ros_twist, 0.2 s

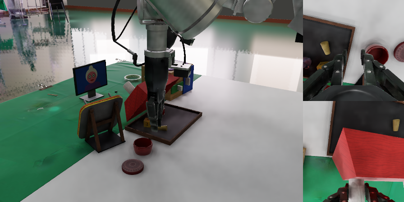R 483 -53 141, 28 26 -93, -17 96 22, 31. L 324 154 68, 1 0 -100, -22 97 0, 30. Camera -96 820 501, 50 -76 -40, -84 -55 0

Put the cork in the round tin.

right_twist: {linear: {x: 0.077, y: 0.004, z: -0.029}, angular: {x: 0.03, y: 0.60, z: -0.01}}
right_gripper: {position: 0.000}
left_twist: {linear: {x: 0.048, y: -0.195, z: -0.026}, angular: {x: -0.02, y: 0.03, z: 0.28}}
left_gripper: {position: 0.030}
